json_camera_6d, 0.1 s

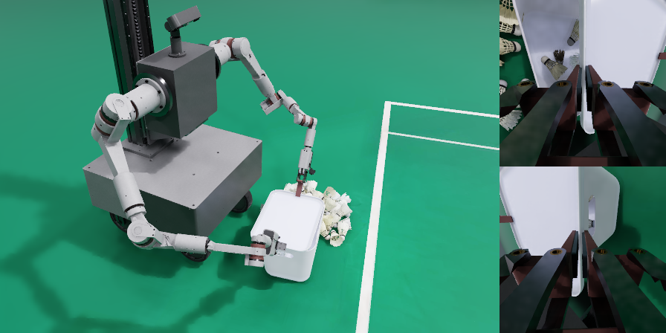R 101 299 1663, 23 23 94, -24 96 -18, 4. L 214 117 1923, -20 98 -4, -26 -9 -96, 4. Base. Camera 1435, 0 -83 -56
{"right": {"position": [0.101, 0.299, 1.663], "rotation": [0.944, 0.184, -0.276, -0.238, 0.955, -0.177], "gripper": 0.004}, "left": {"position": [0.214, 0.117, 1.923], "rotation": [0.943, 0.184, -0.276, -0.263, -0.092, -0.960], "gripper": 0.004}, "base": [0.000, 0.000, 0.000]}

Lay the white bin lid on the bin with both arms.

{"right": {"position": [0.104, 0.299, 1.669], "rotation": [0.946, 0.184, -0.268, -0.236, 0.955, -0.178], "gripper": 0.000}, "left": {"position": [0.215, 0.117, 1.930], "rotation": [0.945, 0.185, -0.269, -0.256, -0.089, -0.963], "gripper": 0.000}, "base": [0.000, 0.000, 0.000]}
